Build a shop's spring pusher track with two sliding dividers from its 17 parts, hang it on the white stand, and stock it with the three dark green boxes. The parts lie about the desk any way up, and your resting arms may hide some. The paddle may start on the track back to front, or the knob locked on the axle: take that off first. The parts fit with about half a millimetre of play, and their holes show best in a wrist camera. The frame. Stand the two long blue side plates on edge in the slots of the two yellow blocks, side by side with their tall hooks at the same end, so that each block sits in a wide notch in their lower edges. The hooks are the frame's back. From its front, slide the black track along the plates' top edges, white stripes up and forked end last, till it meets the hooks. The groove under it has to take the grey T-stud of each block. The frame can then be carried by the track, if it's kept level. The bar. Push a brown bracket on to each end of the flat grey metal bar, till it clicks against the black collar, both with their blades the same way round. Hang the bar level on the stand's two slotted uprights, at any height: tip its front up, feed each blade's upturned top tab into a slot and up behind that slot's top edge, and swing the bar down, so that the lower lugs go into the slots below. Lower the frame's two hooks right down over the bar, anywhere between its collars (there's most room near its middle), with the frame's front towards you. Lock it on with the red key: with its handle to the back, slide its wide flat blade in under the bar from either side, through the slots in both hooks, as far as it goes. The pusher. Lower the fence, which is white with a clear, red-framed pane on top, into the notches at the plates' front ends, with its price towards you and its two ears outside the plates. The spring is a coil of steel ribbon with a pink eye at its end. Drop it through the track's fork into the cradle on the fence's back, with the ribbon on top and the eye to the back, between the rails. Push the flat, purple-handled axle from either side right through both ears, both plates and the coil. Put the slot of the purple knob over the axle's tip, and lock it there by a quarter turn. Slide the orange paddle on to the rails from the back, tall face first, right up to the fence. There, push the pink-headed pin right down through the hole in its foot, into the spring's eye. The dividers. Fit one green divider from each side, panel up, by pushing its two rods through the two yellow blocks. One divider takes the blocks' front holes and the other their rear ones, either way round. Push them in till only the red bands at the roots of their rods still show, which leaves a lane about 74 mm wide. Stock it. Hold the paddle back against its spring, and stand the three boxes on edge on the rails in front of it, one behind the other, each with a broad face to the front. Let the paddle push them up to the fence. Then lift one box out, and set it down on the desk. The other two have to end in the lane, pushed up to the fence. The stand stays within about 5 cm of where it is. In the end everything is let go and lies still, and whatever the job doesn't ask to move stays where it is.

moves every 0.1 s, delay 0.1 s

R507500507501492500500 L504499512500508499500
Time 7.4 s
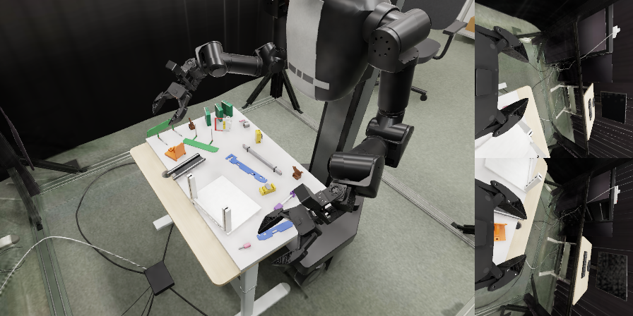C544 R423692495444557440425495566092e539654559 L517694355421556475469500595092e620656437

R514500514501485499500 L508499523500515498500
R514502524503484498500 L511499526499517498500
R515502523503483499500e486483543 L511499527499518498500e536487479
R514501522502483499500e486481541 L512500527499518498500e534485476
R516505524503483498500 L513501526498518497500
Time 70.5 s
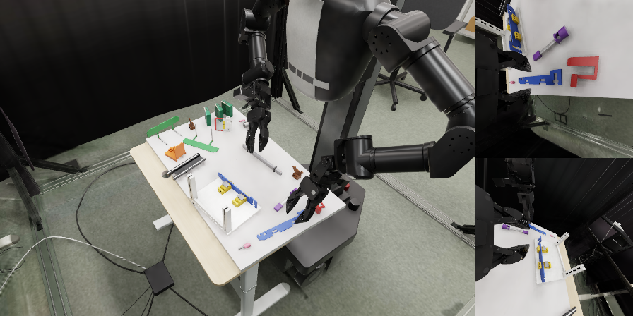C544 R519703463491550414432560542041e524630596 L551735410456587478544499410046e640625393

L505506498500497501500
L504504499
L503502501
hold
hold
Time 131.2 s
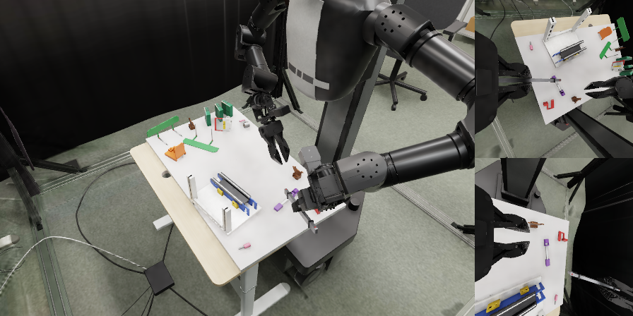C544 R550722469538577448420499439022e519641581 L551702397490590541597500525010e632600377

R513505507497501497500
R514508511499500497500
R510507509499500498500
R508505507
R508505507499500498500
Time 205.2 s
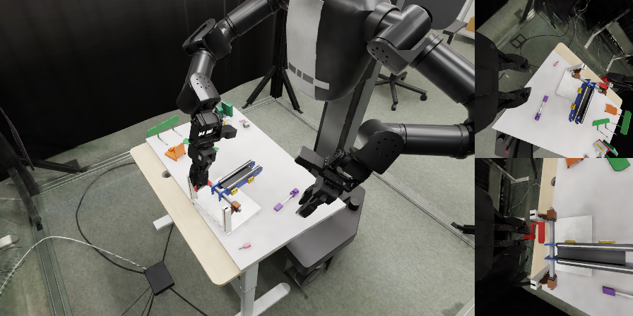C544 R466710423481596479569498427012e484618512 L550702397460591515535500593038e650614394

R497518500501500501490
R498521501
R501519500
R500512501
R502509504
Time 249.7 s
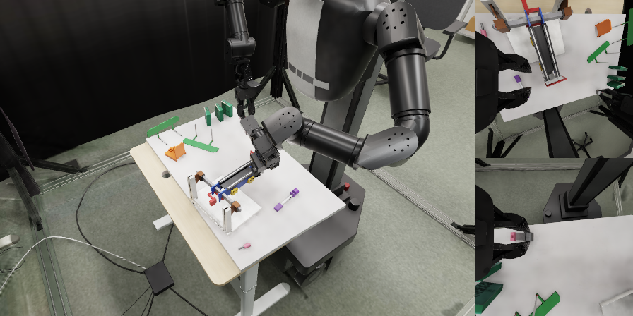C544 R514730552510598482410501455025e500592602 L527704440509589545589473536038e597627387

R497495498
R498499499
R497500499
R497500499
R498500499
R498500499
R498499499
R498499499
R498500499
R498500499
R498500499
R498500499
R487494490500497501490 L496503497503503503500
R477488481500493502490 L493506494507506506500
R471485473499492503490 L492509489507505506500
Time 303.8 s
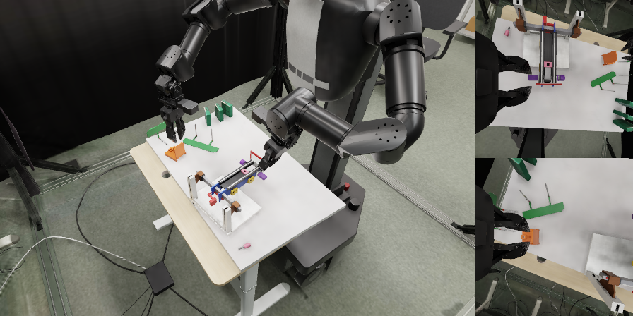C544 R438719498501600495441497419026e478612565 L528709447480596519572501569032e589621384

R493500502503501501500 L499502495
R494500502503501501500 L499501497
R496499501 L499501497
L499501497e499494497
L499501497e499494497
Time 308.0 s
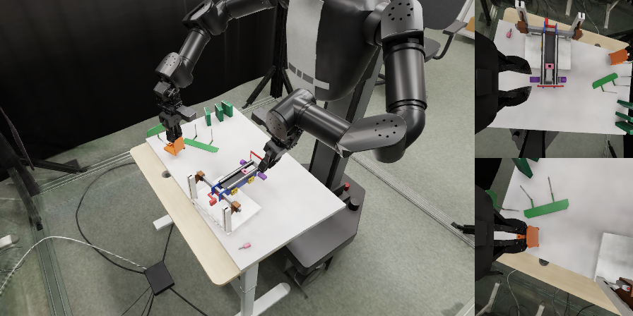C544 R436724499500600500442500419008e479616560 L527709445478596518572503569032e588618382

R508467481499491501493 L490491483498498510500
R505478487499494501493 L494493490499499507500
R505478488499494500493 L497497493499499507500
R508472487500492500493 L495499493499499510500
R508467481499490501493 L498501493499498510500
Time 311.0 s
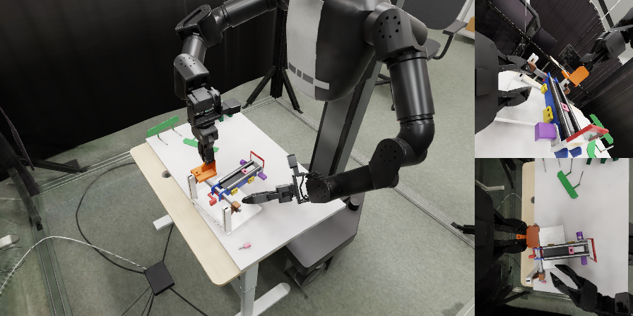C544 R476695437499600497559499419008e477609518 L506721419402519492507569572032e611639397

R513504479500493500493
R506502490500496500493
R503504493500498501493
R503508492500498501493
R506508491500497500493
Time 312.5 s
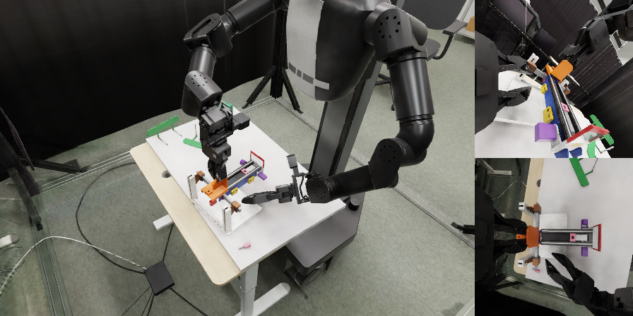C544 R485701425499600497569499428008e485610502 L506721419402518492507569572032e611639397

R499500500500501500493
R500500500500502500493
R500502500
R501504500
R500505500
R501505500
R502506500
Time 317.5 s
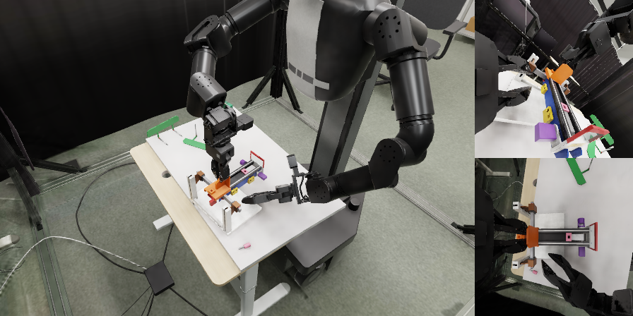C544 R488703428498600497568499427008e484613506 L506721419402518492507569572032e611639397

R506501505
R506501505
R506501506
R507501506
R506501505
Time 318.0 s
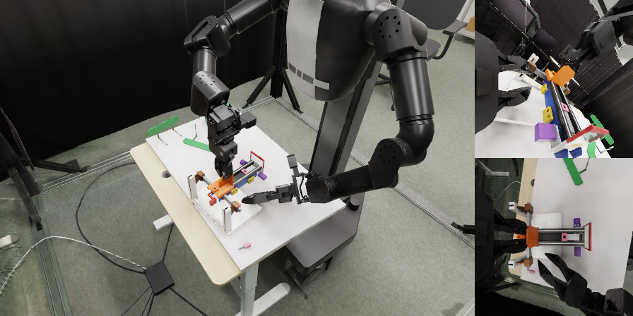C544 R490704430498600497568499427008e483614509 L506721419402518492507569572032e611639397

R506501505
R507501506
R508501507
R509501508
R509501509
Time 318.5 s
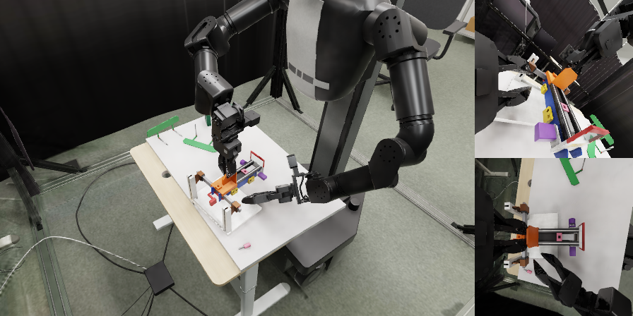C544 R494704433498600497568499427008e482616513 L506721419402518492507569572032e611639397

R510502509
R509502508
R508501507
R506501506
R506501505
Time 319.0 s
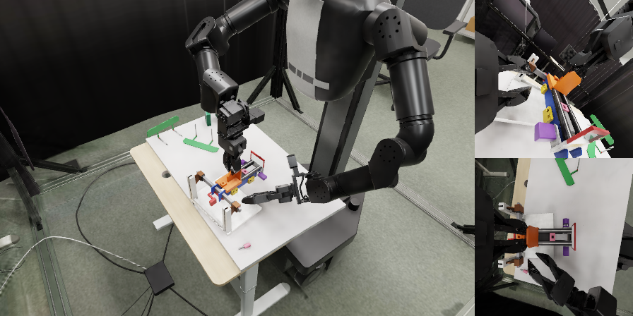C544 R497704437498600497568499427008e482618516 L506721419402518492507569572032e611639397

R506501505
R506501506
R504501504
R502501502
hold
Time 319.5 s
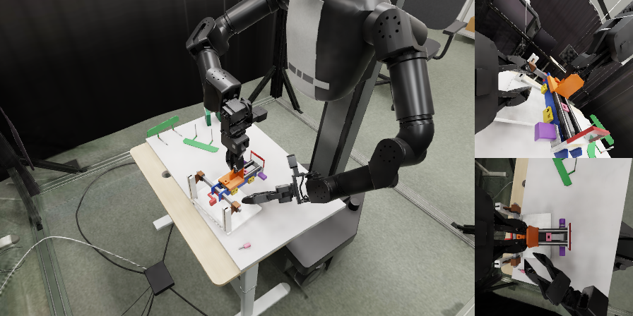C544 R499704439499600497568499427008e481619519 L506721419402518492507569572032e611639397

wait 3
R505501504
R509501508
R511501510
R510501509
R510501509
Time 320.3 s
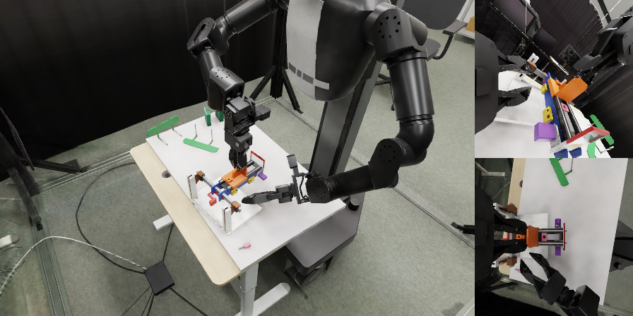C544 R503704442499600497568499427008e481620521 L506721419402518492507569572032e611639397

R510501509
R510501509501500500493
R510501510
R511501510
R510501510
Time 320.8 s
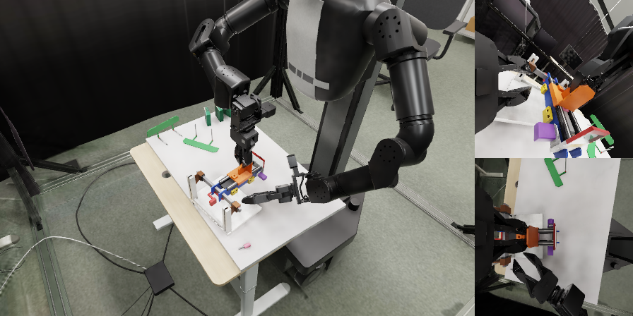C544 R507704446499600497568499426008e481622525 L506721419402518492507569572032e611639397

R510501509
R510501509
R510501509
R510501510
R509501509
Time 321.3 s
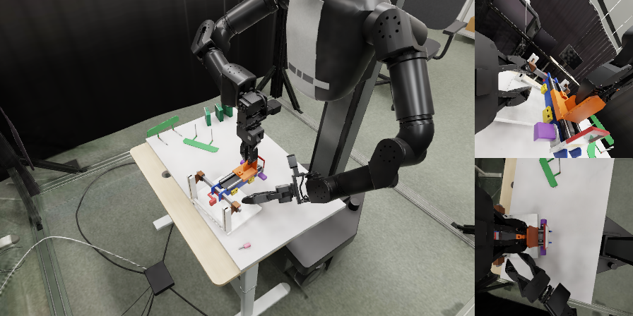C544 R513705451499600497568499426008e482624529 L506721419402518492507569572032e611639397

R508501508
R506500506
R504500503e496495500
R503501503e496494500
R504500505
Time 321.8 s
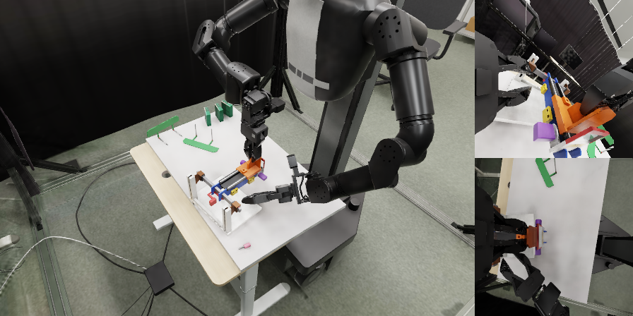C544 R516705454499600497568499426008e482624530 L506721419402518492507569572032e611639397

R505500506
R504500504
R502500502
hold
hold
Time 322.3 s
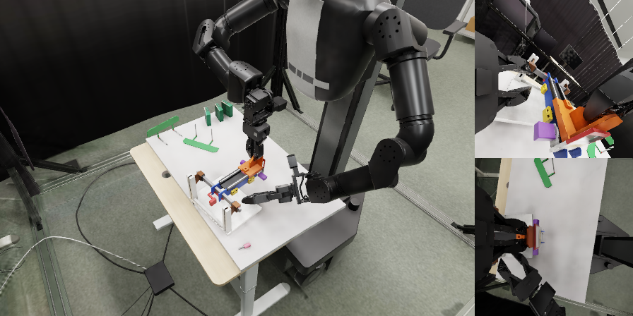C544 R517705455499600497568499426008e481624531 L506721419402518492507569572032e611639397

hold
R501501501500500500514
R501501501500500500514
R500500500500500500511
R498499499
hold
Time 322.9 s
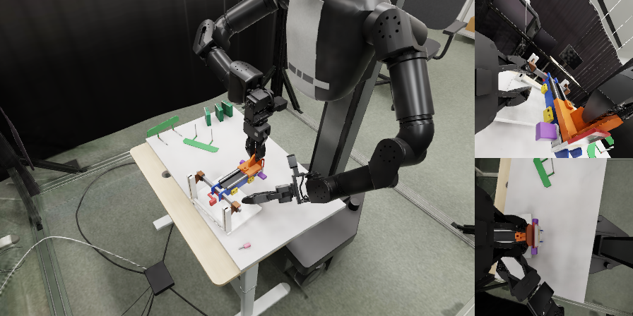C544 R518705455499600497568499426019e482624531 L506721419402518492507569572032e611639396

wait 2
L508498489492501496500
L515497478485502492500
R499490500 L514496479484503491500
R499481500 L509496487484504491500
R500476498 L504496495484504491500
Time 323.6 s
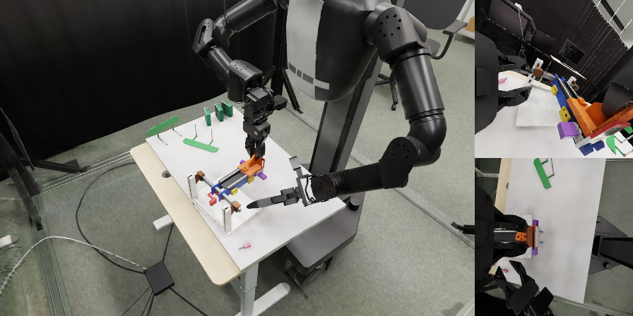C544 R518702456499600498568499427020e481623532 L511720412405529490519582554032e614632390

R500476498 L502497496484504491500
R499476498e491484497 L502498499485505491500
R499476498e489481496 L503498498485505491500
R497485498 L503498498485505491500e502495497
R498495499 L502499498485506491500e501496497
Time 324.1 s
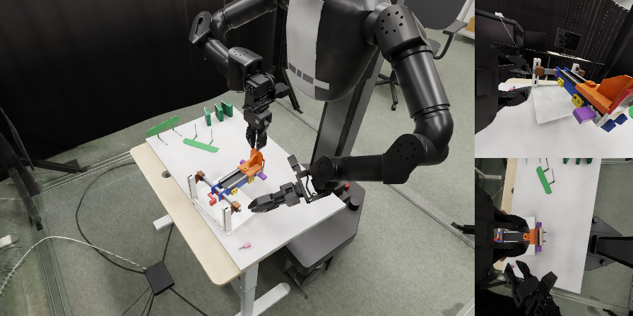C544 R518691456499600497568499427020e477617531 L512720410410542487538589525032e614628386

L503499497486506490500
Re496491497 L502499497485506490500
Re495489496 L502498497485507491500
R498500499 L502499500486508490500
L503500498486508490500
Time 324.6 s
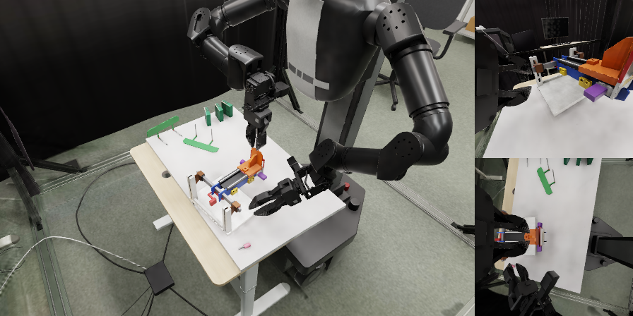C544 R518691456499600498568499426020e476614530 L514720407416553484554584499032e611625385

L502499499487508490500
Re497492497 L503500498487509489500
Re496490496 L502499498487510490500
L503499497487510490500e484488494
L503500497487510489500e483488495
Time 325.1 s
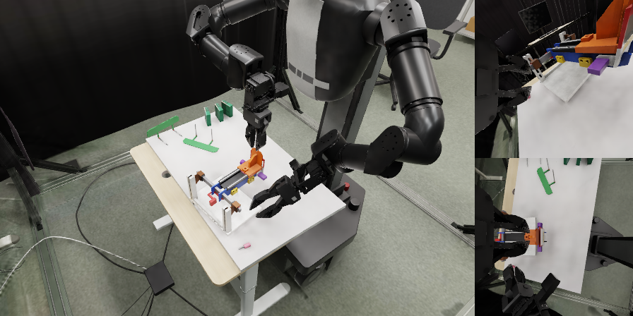C544 R518691456499600498568499426020e475612529 L515720405426565482567567467032e601619381

L503500496487510489500
L502499497488511490500
L502499497488511490500
Re497492497 L503500496488511489500
Re497491497 L502501495489512489500
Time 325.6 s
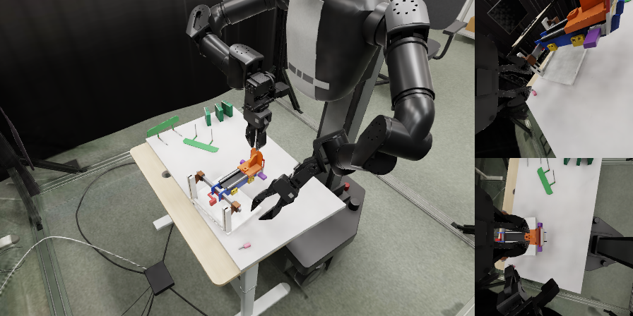C544 R518691456499600497568499426020e475612529 L517721404435574479569545444032e592612379

R498499501 L501502493489512489500
L498506488489512489500
L496510485489513489500
L494514479490512490500
L493515479492510492500
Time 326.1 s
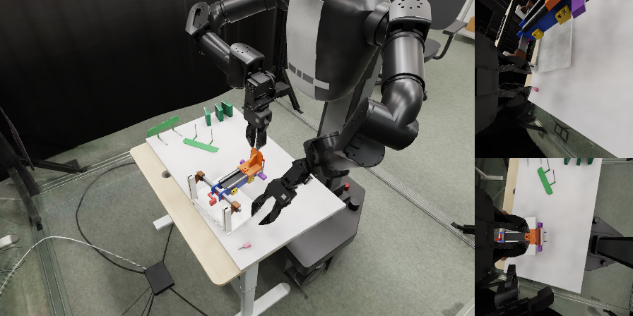C544 R518691456499600497568499426020e474610528 L517726399448583479559517421032e581603379

L493513481494507494500
L496507489497504496500
Re498494497 L497506491497504497500
Re498494497 L497507491497504497500
L497507490497503497500
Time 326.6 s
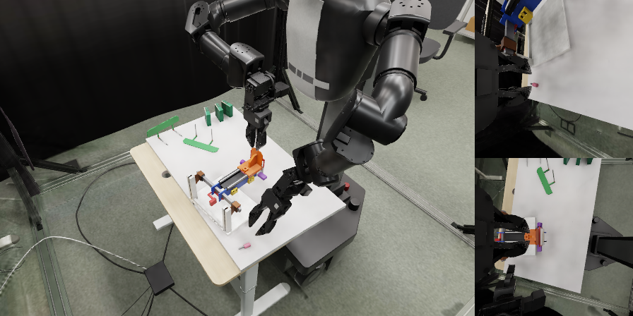C544 R517691456499600497567499426020e474609528 L515731393453585478552507415032e575601380

L497505492497503497500
L498505493498503497500
L498505493498503498500
L498504492498502498500
L498505494498502498500
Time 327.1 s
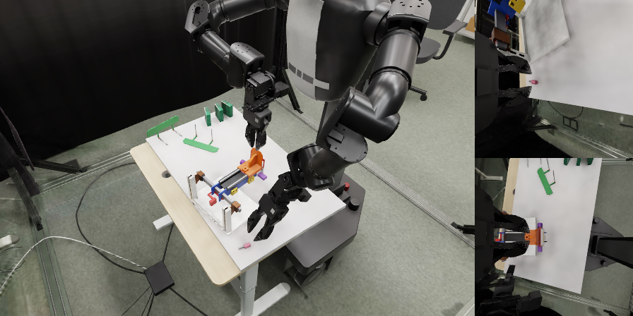C544 R518691456499600497568499426020e474608528 L514734390455586477549502413032e572601382

L498503496
L500501498
L502501499
L502501499
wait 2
L498509496500501499500
L495516493500502499500
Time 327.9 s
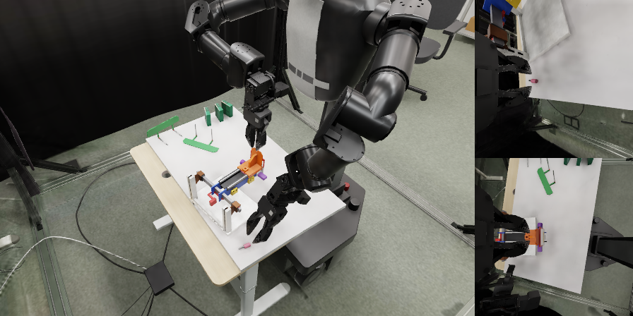C544 R518691456499600497568499426020e474608528 L513735389456587477547500412032e571602383

L492516493
L492514496
L495508499500500501467
L498502501500500500467
L499500501500500500477
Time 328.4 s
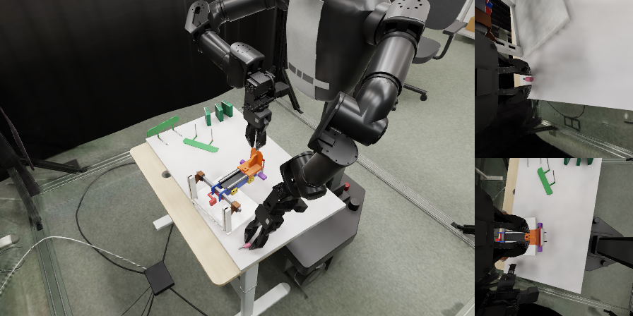C544 R518691456499600497568499426020e474608528 L511742386456587477546500411019e569606385

L498499500500500500487
L498499500500500500487
L498499500500500500487
L498493500
L498487500
L499478500
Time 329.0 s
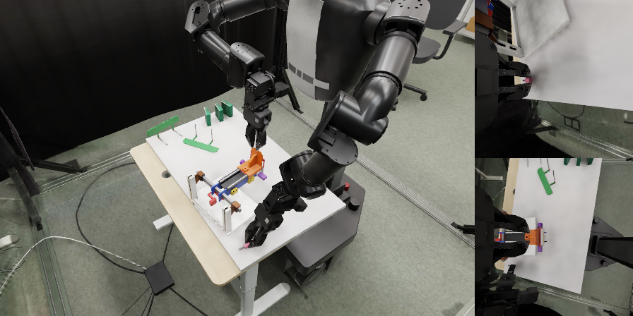C544 R518691456499600497568499426020e474608528 L510739387456587477546500411013e569604385

L501474499
L500483499
L499494499
hold
hold
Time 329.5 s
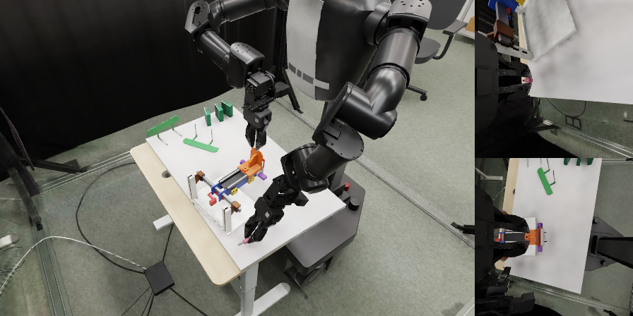C544 R518691456499600497568499426020e474608528 L510733386456587477546500411013e571598381

hold
L509483514507497499490
L517466528515494499490
L516456533518493499490
L514454533517493499490
L513454534517493499490
L515455534518492498490
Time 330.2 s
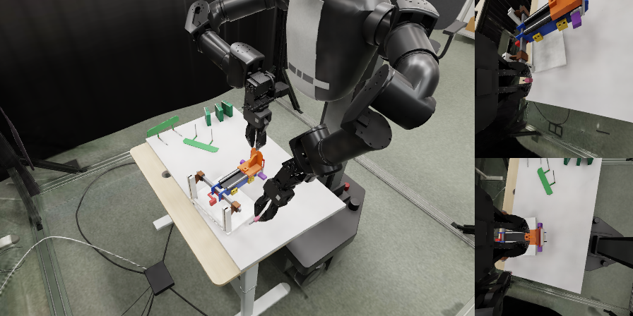C544 R518691456499600497568499426020e474608528 L521714403462593499556522420013e585584374

L515455533517492498490e545481490
L513454532517493498490e546485493
L508464528517492496490
L501472521516492496490
L496484516515493495490
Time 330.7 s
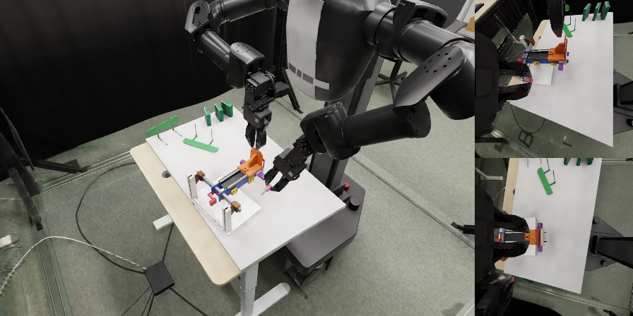C544 R518691456499600497568499426020e474608528 L529696419469592524569539439013e600577371

L492492510515493494490
L489497508514493494490
L489500508514493493490
L490500509514494492490
L489500508514494491490
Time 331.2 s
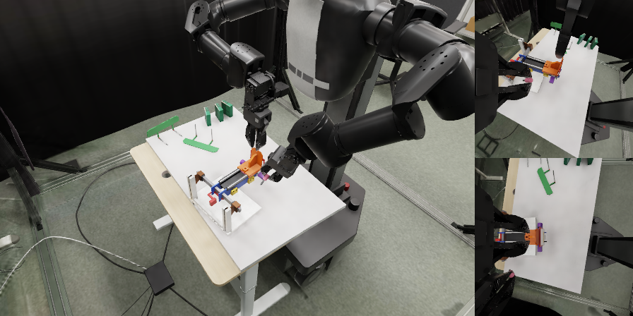C544 R518691456499600497568499426020e474608528 L526694425476587544581543459013e597578371

L490501508514494490490
L490502507513494490490e484518503
L491502508513494490490e484521504
L491501510513494489490
L491502509512495488490
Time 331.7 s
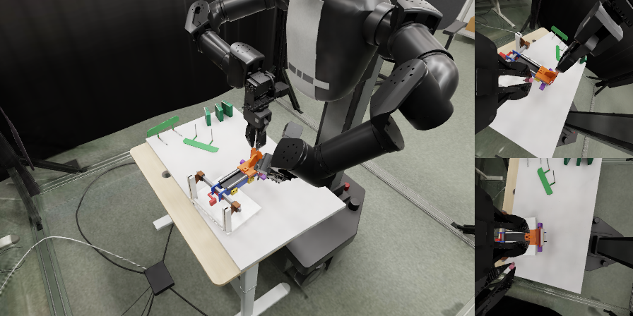C544 R518691456499600497568499426020e474608528 L522693431486576563592534479013e588585373

L491502510512496488490
L490502512512496488490
L489503514512496487490
L486504520511497489490
L484505522508498491490e484525513
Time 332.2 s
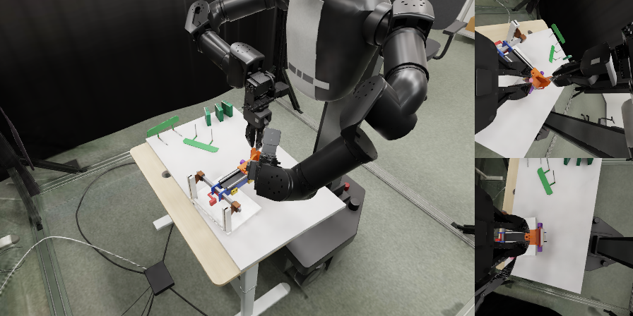C544 R518691456499600497568499426020e474608528 L517694439497560580599513493013e577597379

L486503521506499493490
L487501516505499495490
L491505511503499497490
L494509508502499498490
L496509506
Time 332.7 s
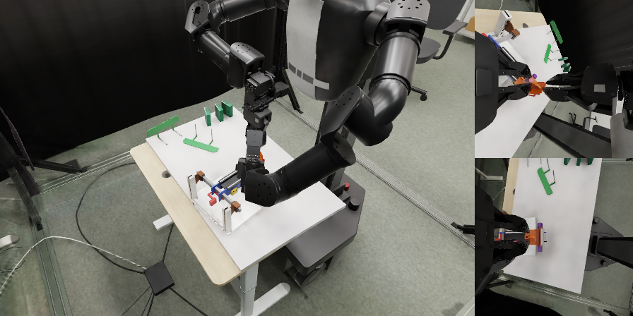C544 R518691456499600497568499426020e474608528 L512695446501554584600505495013e571605384

L496507505501500498490
L495505504
L495505504501499499490
L496505505
L497505505502500499490
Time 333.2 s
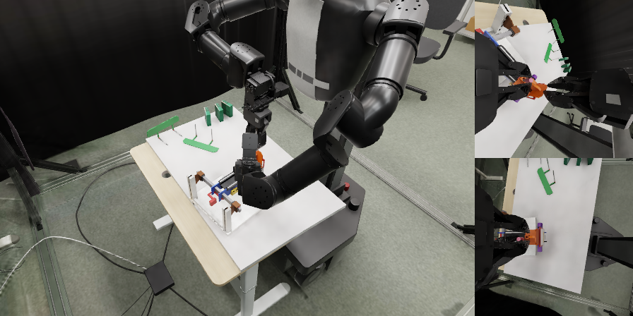C544 R518691456499600497568499426020e474608528 L510699448502553585600502496013e569609387

L497502503
L498501501
hold
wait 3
L498500500499500500490
L498501500
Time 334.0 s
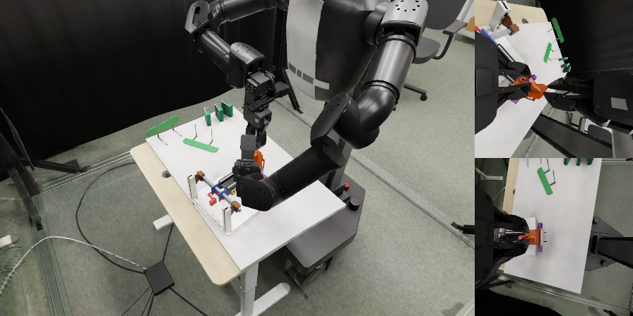C544 R518691456499600497568499426020e474608528 L510700449503551586600502496013e568611388

L498501501
L499503501499500500490
L500504500
L501503500
L501504499
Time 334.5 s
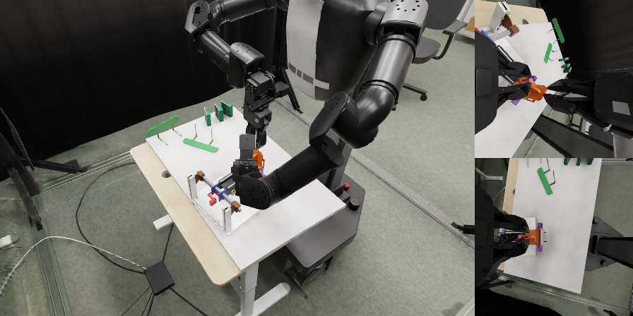C544 R518691456499600497568499426020e474608528 L509700450503552585600502496013e567611389

L500505499
L501504500
L501503500
L500503500
L500504500
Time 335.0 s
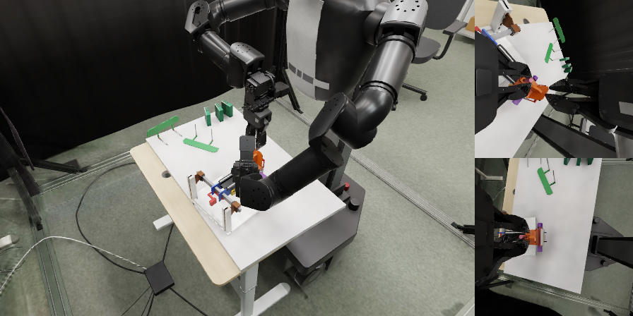C544 R518691456499600497568499426020e474608528 L509702449503552585600502496013e567612389

L501503500
L501503500
L500503500
L500503500
L500502500
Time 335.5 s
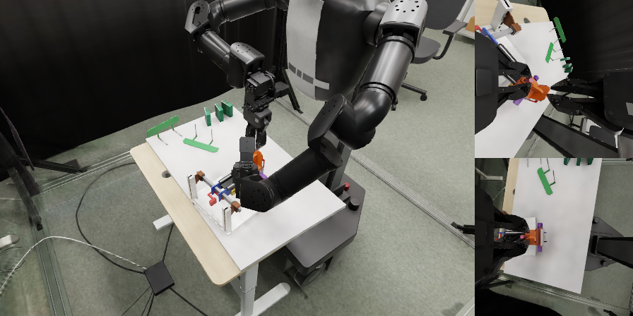C544 R518691456499600497568499426020e474608528 L509703449503552585600502496013e567613390

hold
hold
hold
L500502500
L500503500
L500504500
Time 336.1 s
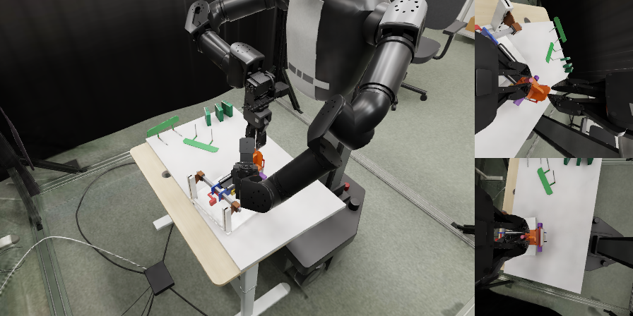C544 R518691456499600497568499426020e474608528 L509704449503552585600502496013e567614391

L500504500
L500504500
L500503500
L500503500
L500504500
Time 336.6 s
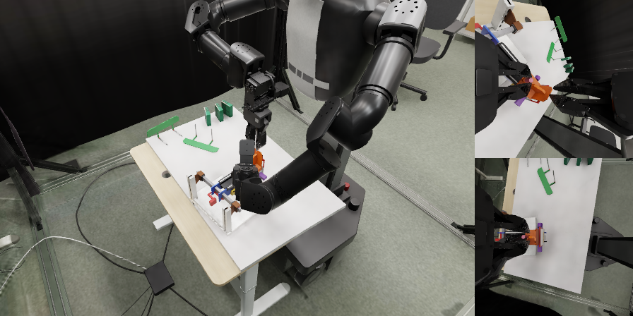C544 R518691456499600497568499426020e474608528 L509706449503552585600502496013e566616392

L500503500
L501503499
L501502499
L501502499
L501502499
L501502499
L501502499
L501502499
L501502499
L501502499
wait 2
L500501499499499500514
L500501499499499500514
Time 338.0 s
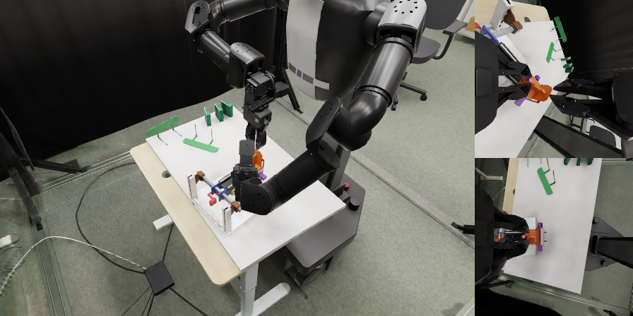C544 R518691456499600497568499426020e474608528 L509706450502552585600502496014e566617393

L501500499500500500512
L499496502501501501506
L498496502
L498496502
L498496502
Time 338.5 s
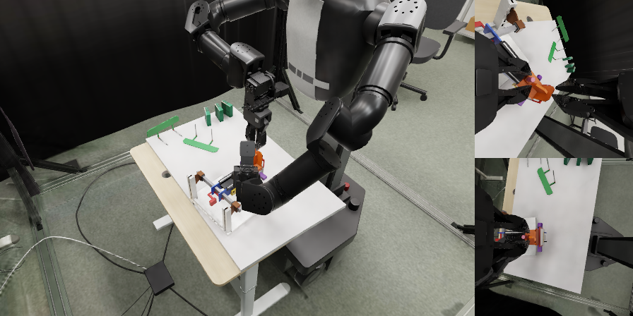C544 R518691456499600497568499426020e473608529 L509707449502553584600501496026e567616392

L499496502
R489503509499500501500 L499496502
R478506518 L498496502
R471509525500500502500 L498496503
R480506517 L498496503
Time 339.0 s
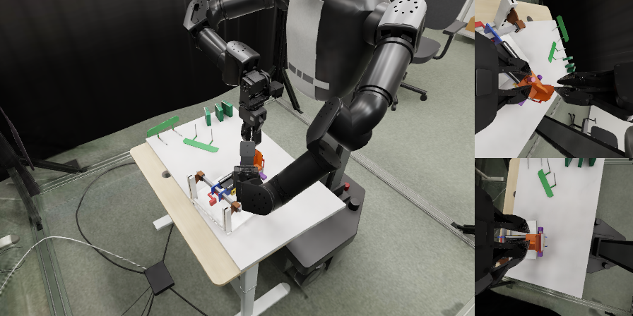C544 R511693461497600496568499427020e472606535 L510708448503554584600501496026e567616392

R481506518 L498493499
R477506521499499501500 L498491495
R470508525499500502500 L497489492
R481505517 L496490494
R481505517499501501500 L496491494
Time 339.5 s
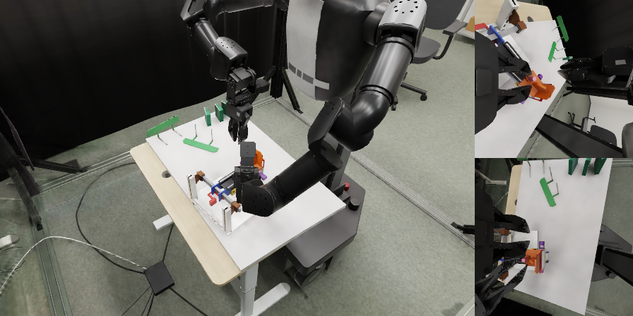C544 R500696471495600495568499427020e471603548 L510706446503553585600501496026e567616391

R476507520e503498527 L497490493
R471509526500500502500 L496489491
R480506517 L496491494
R481506517 L496493498
R476508521499500501500 L497494500
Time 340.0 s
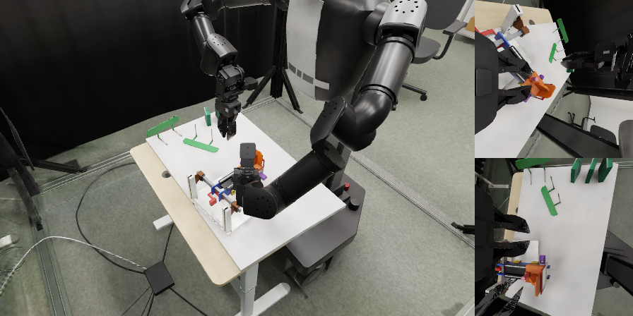C544 R490699479494600493569499428020e472602557 L510704443503553584600501496026e568615390

R469508525 L497494501
R480505519500500501500 L497495501
R479505517499500502500 L497495501
R476508521 L497495501
R470509527500501502500 L497495502
